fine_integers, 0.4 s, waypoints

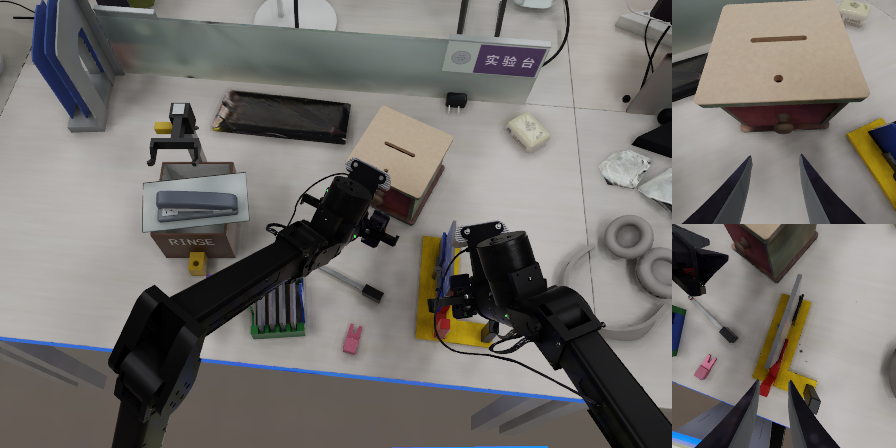R 290 -196 147, 46 17 -87, 16 -98 -11, 28. L 461 -46 85, 64 -35 -68, -51 -86 -3, 45. Camera 1 0 953, 44 0 -90, -1 -100 -1
28957,-19599,14669,-29009,-1963,-7363,2750,46103,-4603,8463,26216,-7313,11611,4458

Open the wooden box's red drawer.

30802,-19334,14295,-30242,606,-7918,2702,45972,-5111,8684,25993,-7231,11506,4468
